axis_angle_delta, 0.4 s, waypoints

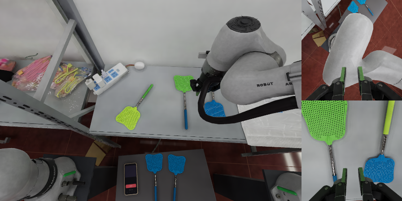R 377 -121 86, 0 0 -100, 1 -100 0, 26. L 4 504 465, -7 -31 -95, -68 -68 27, 27. Camera 66 71 654, 42 6 -91, 7 -100 -3

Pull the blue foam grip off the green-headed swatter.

right position: 0.4 3.9 -1.5; rotation: 0.04 -0.99 0.14 0.5; gripper: 2.7
left position: -0.5 -0.4 0.4; rotation: -0.36 -0.06 -0.93 1.5; gripper: 2.7
